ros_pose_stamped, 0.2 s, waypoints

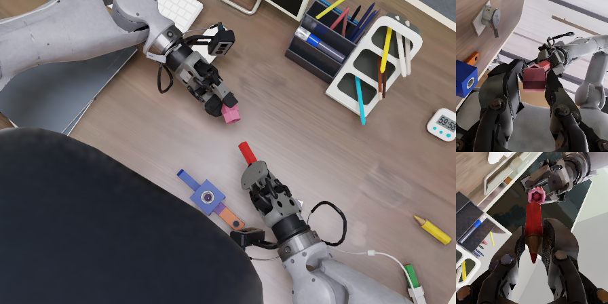R 311 -29 199, 49 84 -25, -45 49 75, 18. L 391 83 185, -16 -96 -24, 25 -27 93, 23. Camera 194 -44 967, 15 9 -98, 54 -84 0
right_pose: {position: {x: 0.3110, y: -0.0288, z: 0.1991}, orientation: {x: -0.061, y: 0.787, z: 0.504, w: 0.351}}
right_gripper: {position: 0.0181}
left_pose: {position: {x: 0.3909, y: 0.0831, z: 0.1852}, orientation: {x: 0.784, y: 0.050, z: -0.142, w: 0.602}}
left_gripper: {position: 0.0227}

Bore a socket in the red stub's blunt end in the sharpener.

right_pose: {position: {x: 0.3125, y: -0.0408, z: 0.1972}, orientation: {x: -0.121, y: 0.815, z: 0.463, w: 0.327}}
right_gripper: {position: 0.0000}
left_pose: {position: {x: 0.3824, y: 0.0790, z: 0.1774}, orientation: {x: 0.821, y: -0.003, z: -0.103, w: 0.562}}
left_gripper: {position: 0.0000}
